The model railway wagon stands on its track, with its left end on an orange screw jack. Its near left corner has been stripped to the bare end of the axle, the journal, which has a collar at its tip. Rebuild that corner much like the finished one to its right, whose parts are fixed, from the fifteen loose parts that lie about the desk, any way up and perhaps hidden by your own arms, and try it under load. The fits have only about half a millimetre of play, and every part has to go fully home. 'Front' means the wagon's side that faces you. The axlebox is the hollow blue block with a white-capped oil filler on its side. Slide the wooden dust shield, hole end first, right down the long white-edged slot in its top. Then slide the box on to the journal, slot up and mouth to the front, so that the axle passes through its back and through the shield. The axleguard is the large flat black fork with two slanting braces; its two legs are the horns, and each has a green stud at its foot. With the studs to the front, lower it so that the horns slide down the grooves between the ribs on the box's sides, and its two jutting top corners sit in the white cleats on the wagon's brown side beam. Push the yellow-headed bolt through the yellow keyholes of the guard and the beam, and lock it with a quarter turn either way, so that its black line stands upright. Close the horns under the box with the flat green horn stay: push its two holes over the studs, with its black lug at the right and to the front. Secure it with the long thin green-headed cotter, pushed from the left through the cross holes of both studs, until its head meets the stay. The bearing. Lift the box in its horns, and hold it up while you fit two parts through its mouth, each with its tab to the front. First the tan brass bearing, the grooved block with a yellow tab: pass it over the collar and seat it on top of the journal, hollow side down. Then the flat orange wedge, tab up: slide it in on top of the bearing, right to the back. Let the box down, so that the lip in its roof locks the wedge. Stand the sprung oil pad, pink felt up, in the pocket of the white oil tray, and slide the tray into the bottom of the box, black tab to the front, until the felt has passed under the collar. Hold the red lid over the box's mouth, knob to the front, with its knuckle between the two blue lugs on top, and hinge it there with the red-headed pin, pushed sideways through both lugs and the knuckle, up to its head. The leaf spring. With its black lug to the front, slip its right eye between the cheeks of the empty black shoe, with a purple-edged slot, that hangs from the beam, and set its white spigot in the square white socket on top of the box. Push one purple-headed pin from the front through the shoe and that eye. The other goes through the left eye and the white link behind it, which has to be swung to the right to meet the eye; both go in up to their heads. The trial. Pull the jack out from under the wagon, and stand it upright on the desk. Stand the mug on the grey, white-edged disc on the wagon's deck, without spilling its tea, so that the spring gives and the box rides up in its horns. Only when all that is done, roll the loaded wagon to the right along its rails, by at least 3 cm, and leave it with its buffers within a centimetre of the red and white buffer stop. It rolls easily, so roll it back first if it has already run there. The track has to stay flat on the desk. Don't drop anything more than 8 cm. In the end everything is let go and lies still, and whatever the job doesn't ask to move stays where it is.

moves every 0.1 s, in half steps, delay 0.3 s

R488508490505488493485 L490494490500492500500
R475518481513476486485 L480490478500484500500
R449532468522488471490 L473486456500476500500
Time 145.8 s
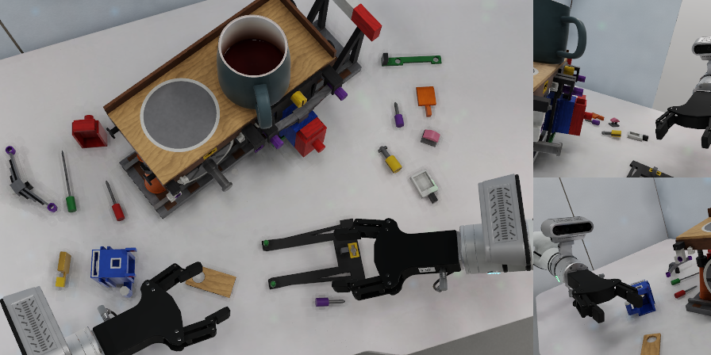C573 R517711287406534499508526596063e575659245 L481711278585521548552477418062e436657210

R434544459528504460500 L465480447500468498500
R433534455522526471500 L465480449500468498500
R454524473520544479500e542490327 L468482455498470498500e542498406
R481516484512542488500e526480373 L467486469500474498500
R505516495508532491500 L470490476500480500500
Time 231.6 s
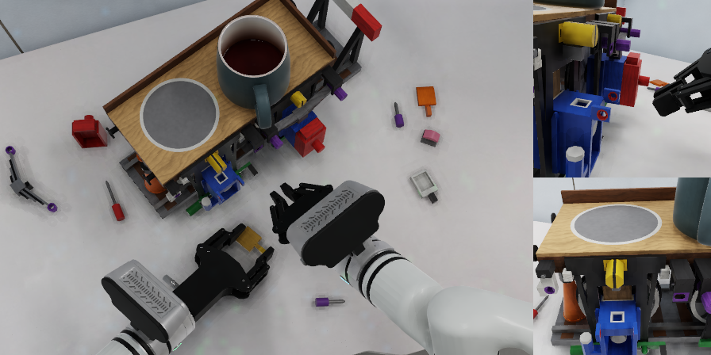C573 R500715309451563560578500563013e592646260 L494729297563538568575491435044e443661203

R535524411497484495500e551504432
R531522418494486497500
R525516440496488497500 L488492488
R520510459498492498500e524500456 L476486473e462496464
R512506480e514506458 L443476469499502504490e432486459
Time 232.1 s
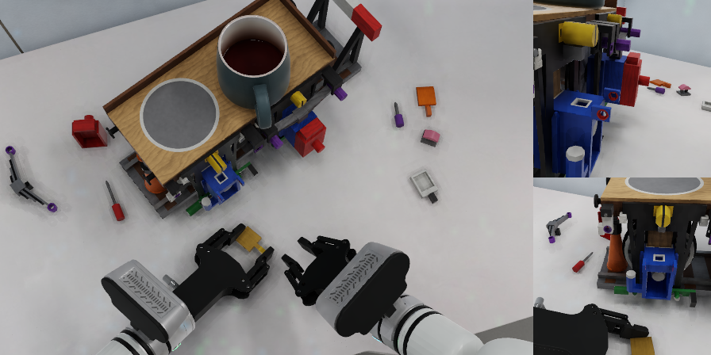C573 R505718291446566552569499572024e601646251 L493729297563538568576491435044e443661203

R506504491 L409464475499504506490
L395458505501516514490
L399456528503526519490
L442468560505526517490
Re500506478 L487490571503520515490
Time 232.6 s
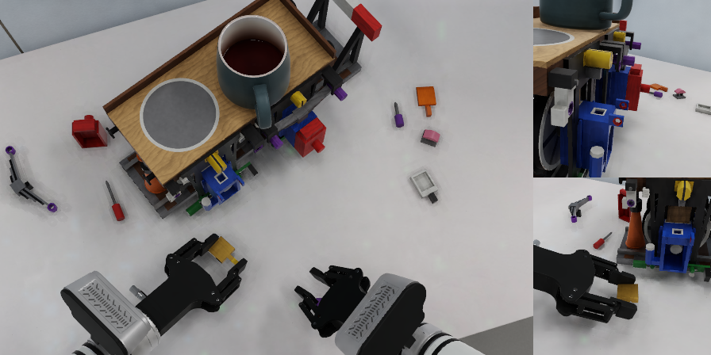C573 R509721282444568547564500577024e606646242 L482722292565539565573492432044e430657198

Re501508474 L525500551501512506490
L535504531
L528512515
R499498504 L524506515
L524506513
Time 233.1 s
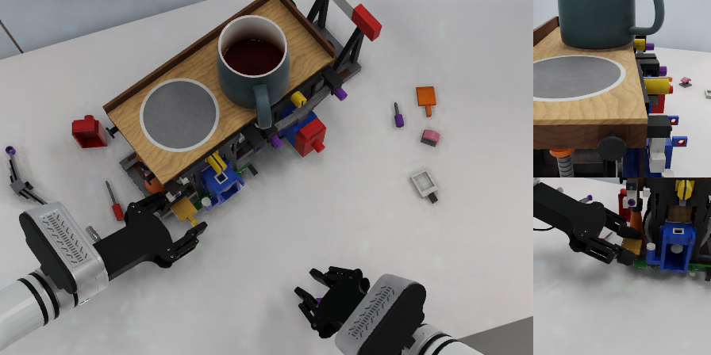C573 R509721282444568547564500577024e606647240 L474719304569546555562501421044e423649216

Re500506480 L526504513
Re499504482 L519502506
R501502496 L512498500
L506496499
L506498499
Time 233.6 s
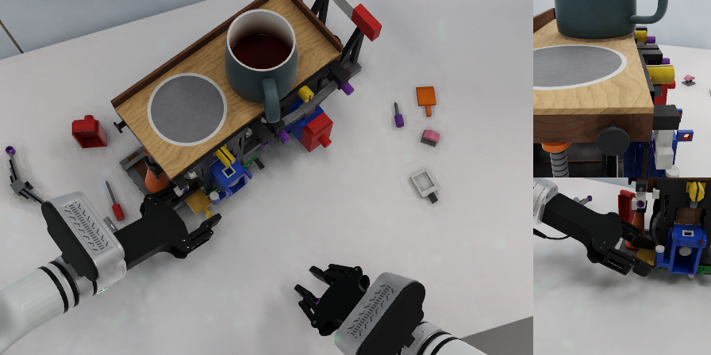C573 R509721282444568548564499577024e606647239 L478722308569547555562501421044e428649222

L504498501
L504498501
L504498501
hold
hold
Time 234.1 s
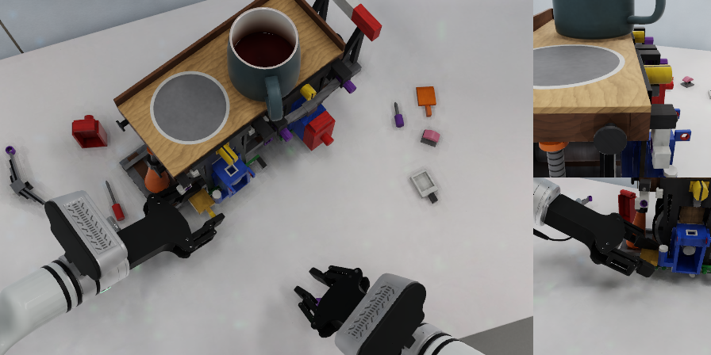C573 R509721282444568547564500577024e606647238 L478722308570546555562501421044e429649222

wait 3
L498500498
L497500495
L493500495
L491502494
L487502494
L487502494
L487506494
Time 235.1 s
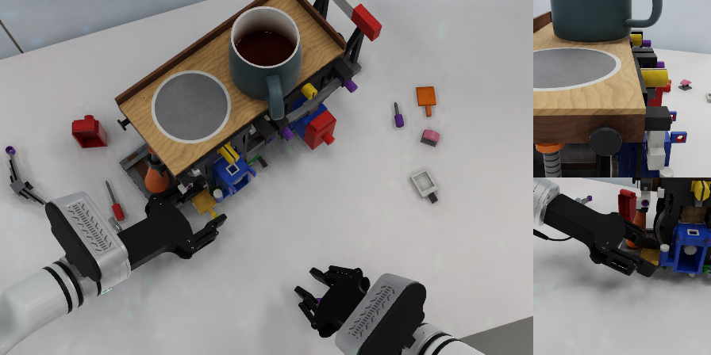C573 R509721282444568547564500577024e606647238 L479721307570545555561500421044e429649222

L487506494
L487504494
L485506493
L487506494
L487504494
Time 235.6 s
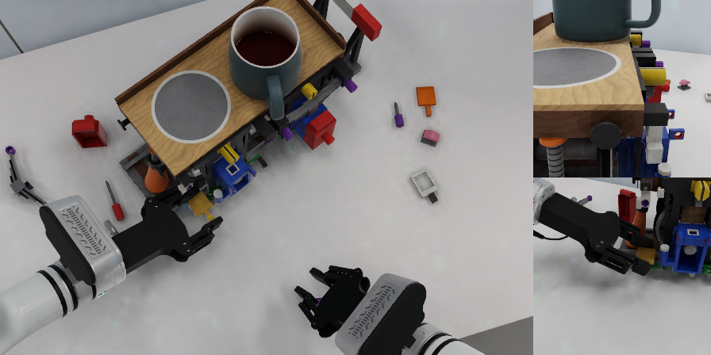C573 R509721282444568547564500577024e606647238 L477721306570545555561500421044e427650221

L487504494
L487504494
L487506492
L489504492
L491504494
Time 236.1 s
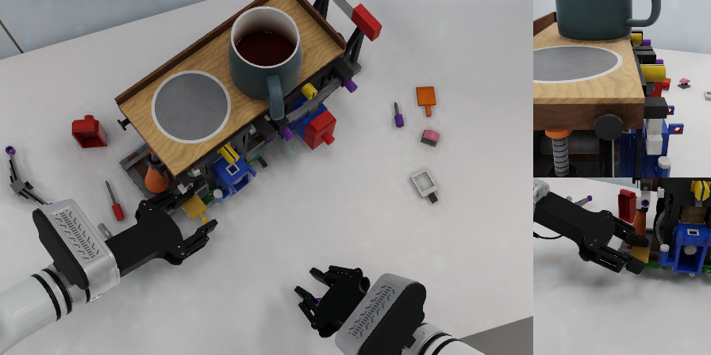C573 R509721282444568547564500577024e606647238 L476720305570545555562500421044e427650220

L490506498
L492506499
L494502499
L496502499
L494506499
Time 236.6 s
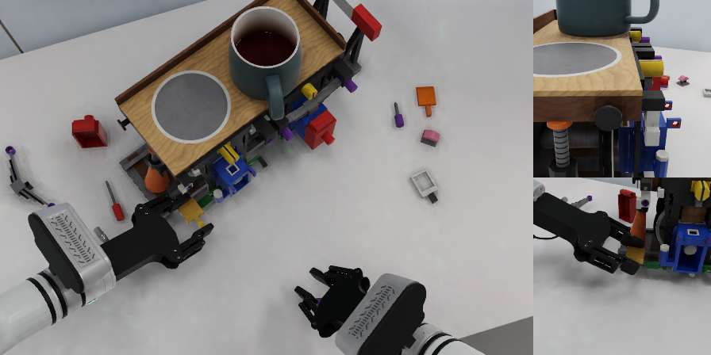C573 R509721282444568547564500577024e606647238 L475721304570546555561500421044e426650219

L496504499
hold
hold
L517496487500498498490
L535492474501494496490
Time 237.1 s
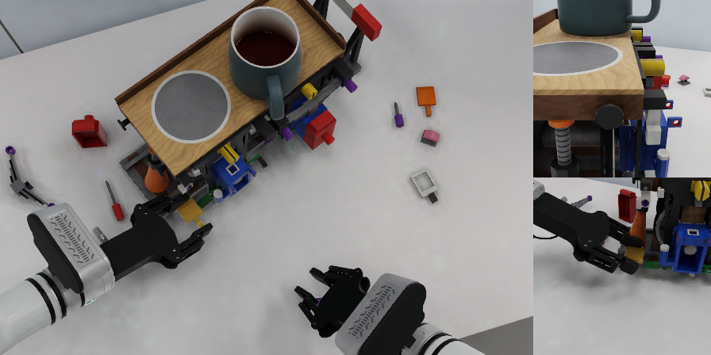C573 R509721282444568547564500577024e606647238 L474721304570546555562500421044e426650217

L563496459499484494490
L578498453498474491490
L570518472498472487490
L551538499499472486490
L531540506496482489490
L526530501498494491490
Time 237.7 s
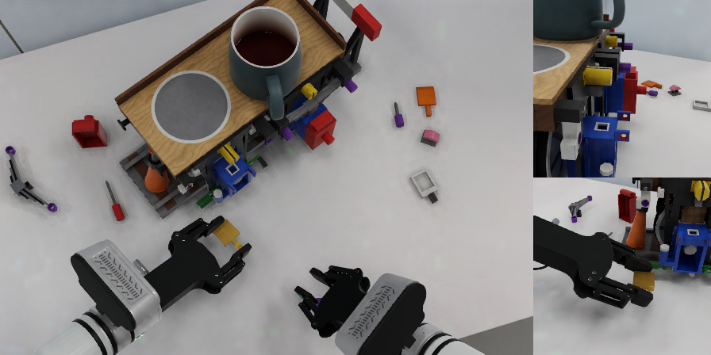C573 R509721282444568547564500577024e606647238 L487720297566544561569498427044e426655202

L509518504
L512510500
L508498503e498498512
L504498503e493498507
L497498504
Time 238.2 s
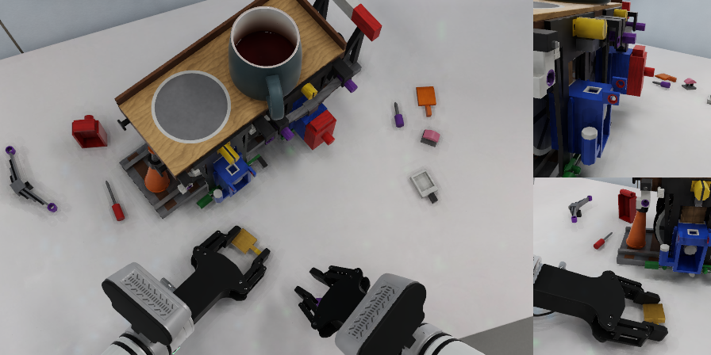C573 R509721282444568547564500577024e606647238 L492730297560541569577493437044e440661199

hold
hold
hold
hold
L500498502500500500514
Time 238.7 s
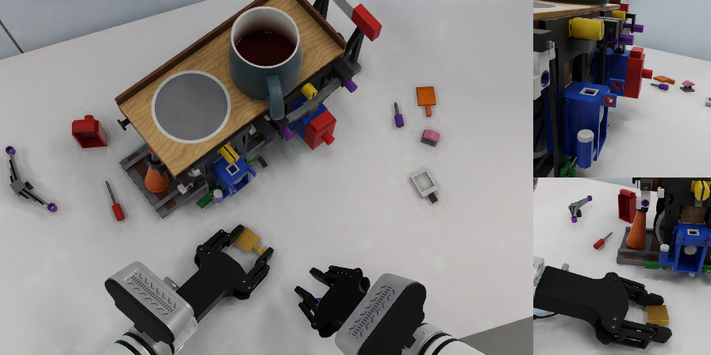C573 R509721282444568547564500577024e606647238 L493730297560540569577493437044e439660201

R500498498 L500500500500500500507
R500498498
R500500500
L488492488
L475484473
L442470485501508506500
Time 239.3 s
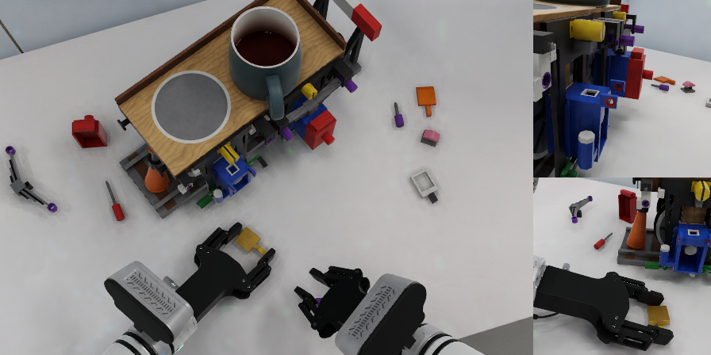C573 R509721282444568547564500577024e606647237 L493729297560540569577493437051e438660200

L420456503500518512500
L415448529503524517500e401446551
L423450541503526519500
Re501502486 L442458540502518513500
Re501502486 L458470529502514511500
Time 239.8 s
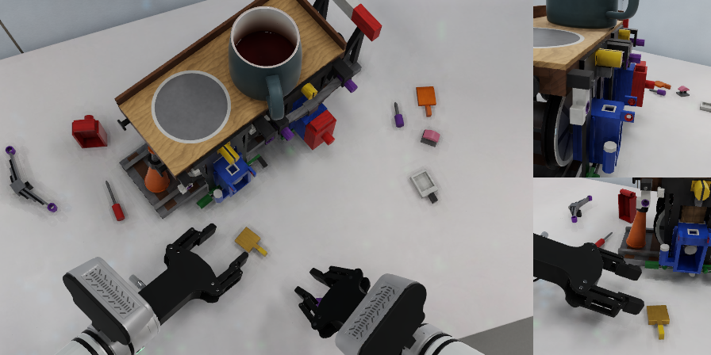C573 R509721282444568547564500577024e606647237 L485723295564541565574493433051e428657198

L482486511501508504500
L493494505
hold
hold
hold
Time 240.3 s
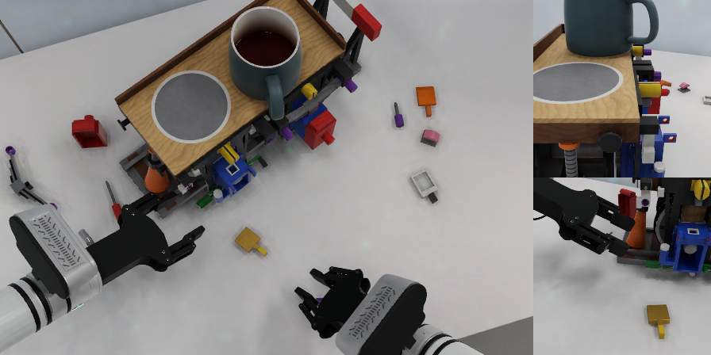C573 R509721282444568547564500577024e606647236 L472714302568547556563501422051e416646211

hold
hold
hold
hold
R483504515 L514508511500500500470
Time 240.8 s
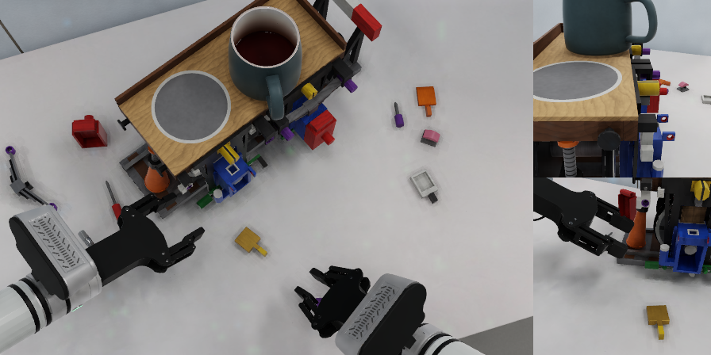C573 R509721282444568547564500577024e606648236 L472714302568547556563501422051e416647211

R464508530 L527516521500498502470
R445510545 L536518525498500500481
R436516549500498500500 L534522523
R451520536 L529514520
R468520518 L526508513
R482522509 L516508511
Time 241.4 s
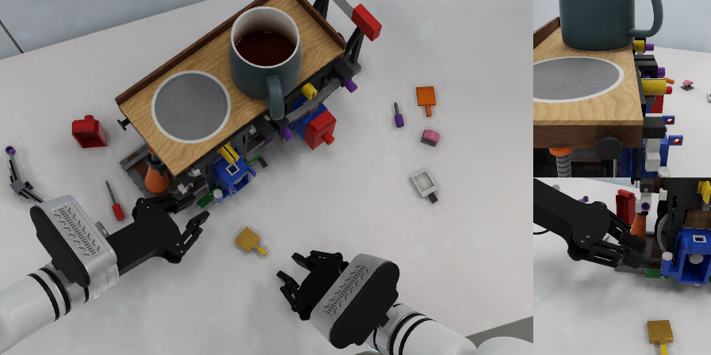C573 R502724288444568547565500576024e600650242 L476717306568548556563501423022e420648215

R486516510 L516508511
R486514508 L517508509
R486514508 L517508509
R491508504 L509504506
R496500501 L506500501
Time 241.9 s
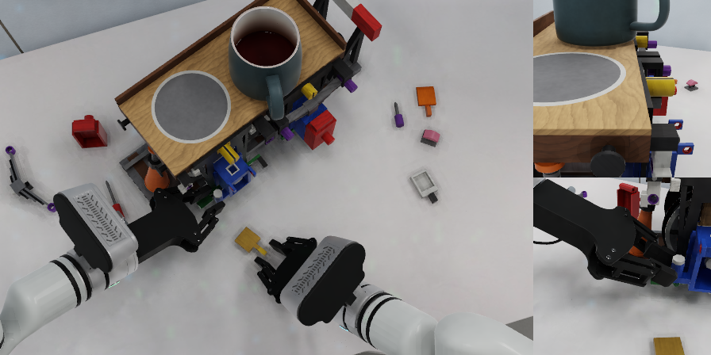C573 R496729293444568547564500577024e592653246 L481720309568548556563500422022e426649221

hold
hold
R500502502500500500476 L502500500500500500478
R500504502500500500476 L502500500500500500478
R500502502500500500488 L500500500500500500489
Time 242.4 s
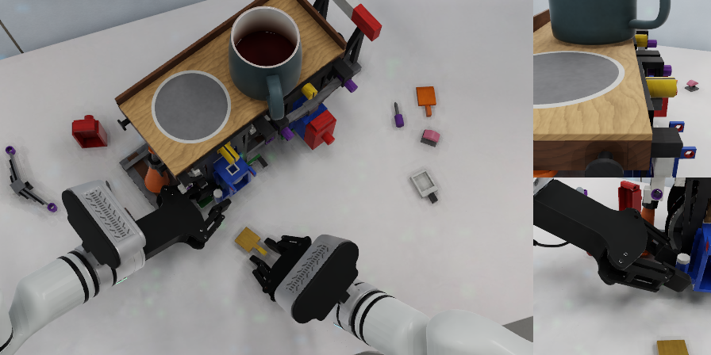C573 R495731294444568547564500577024e590654246 L482721310568548555563500422022e428649223

R500502500 L500500500500500500490
L500500500500500500490
L500500500500500500490
R500484500 L498500498
R500468500 L495500495
R499444508504502503496 L493500495
R503430515507506505496 L491500494
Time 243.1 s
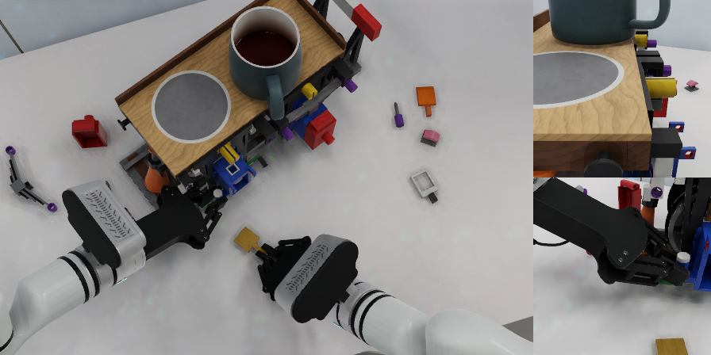C573 R495731294444568547564500577006e591654247 L482721310568547555563500422011e428649222

R500436531511510508496 L489500492
R498450542510514510496 L489502492
R489472537505510507496 L489502492
R479488527 L491502494
R485496514 L489502494
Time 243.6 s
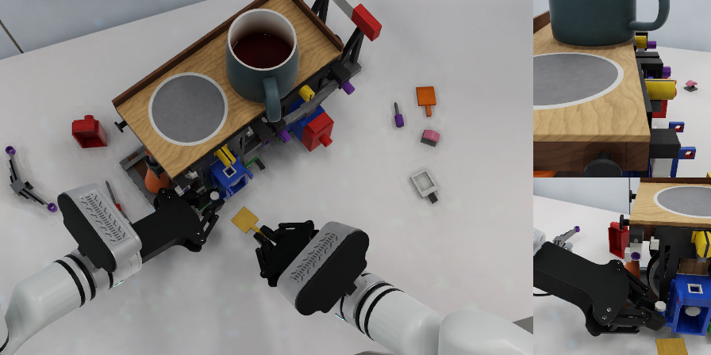C573 R494717298443563553568499573006e593652247 L481721309568547556563500422011e427649221

R493496505 L489502494
L491498494
L494492497
L496490499
L496490499
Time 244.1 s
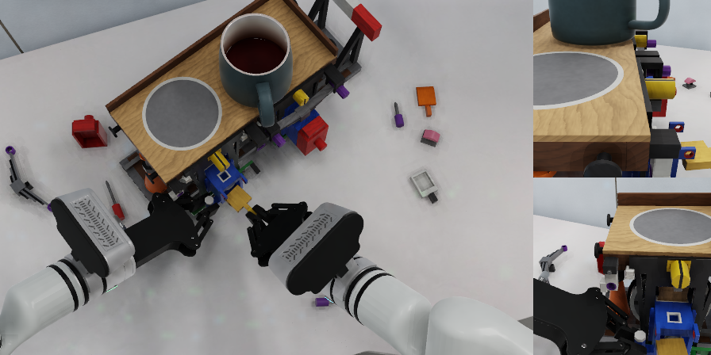C573 R492714303444561556570500571006e590653248 L480721308568547555563500422011e426649220

L496494499
hold
hold
hold
hold
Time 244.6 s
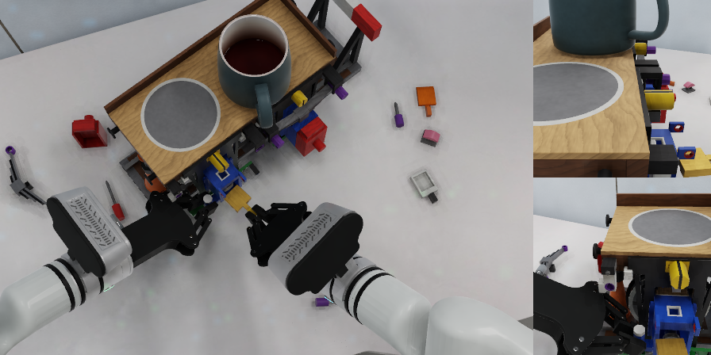C573 R492714303444561556570500571006e590653249 L479719308569547555563500422011e424649219

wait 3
R500498502
R499496506496500497496 L500502500
R499498508
R494498509
R499502506
R503502505
R501502504
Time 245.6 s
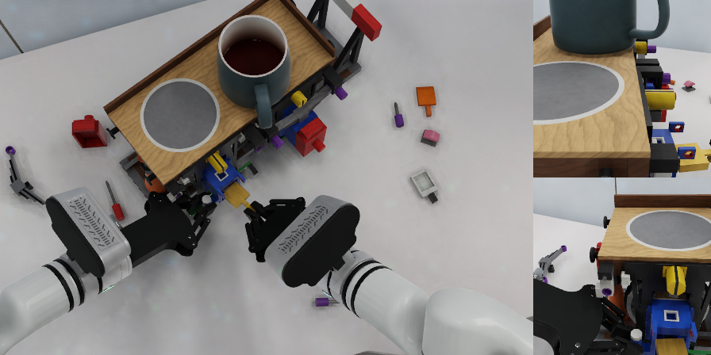C573 R491713304444562555570500571006e590652251 L479719308568547555563500422011e424649219

R499502506500502500496
R497500506
R497500506500504500496
R497502504
R500502502
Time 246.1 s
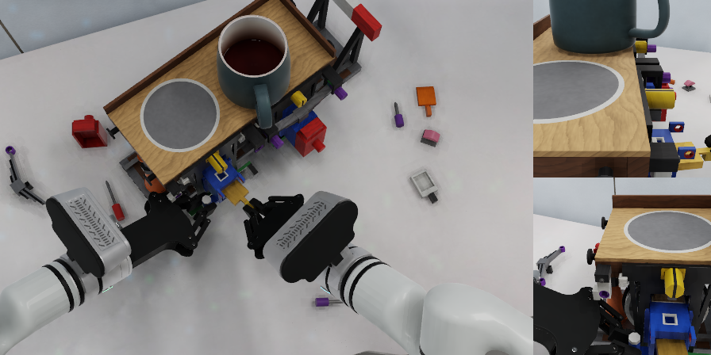C573 R491714305444562555570501571006e589652252 L479719308568548555563500422011e424649219

hold
hold
R499500504500504500496
R495500503500508500496
R493502503500510500496
R493502503500512500496
